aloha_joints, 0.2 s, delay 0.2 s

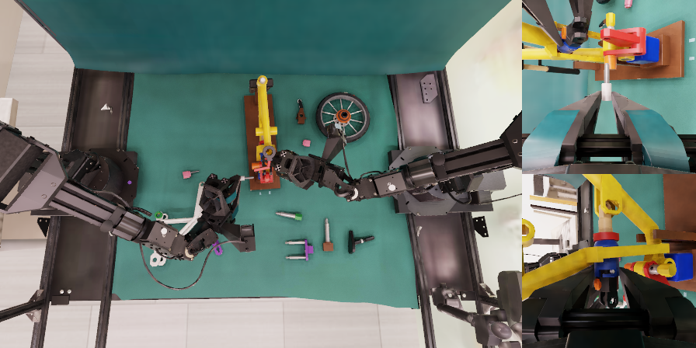R joints 11 2 37 80 -35 19, 24 -6 175, 42 79 -44, 0 -48 -87, 27. L joints -31 12 28 69 72 -55, -21 71 147, 76 -47 -45, -53 -3 -85, 10. Camera -150 25 793, 22 -2 -97, 0 -100 2
[-0.542, 0.215, 0.493, 1.212, 1.259, -0.952, 0.16, 0.184, 0.029, 0.654, 1.404, -0.615, 0.332, 0.44]

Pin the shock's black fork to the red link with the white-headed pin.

[-0.542, 0.215, 0.493, 1.212, 1.259, -0.952, 0.00, 0.216, 0.079, 0.669, 1.324, -0.699, 0.364, 0.00]
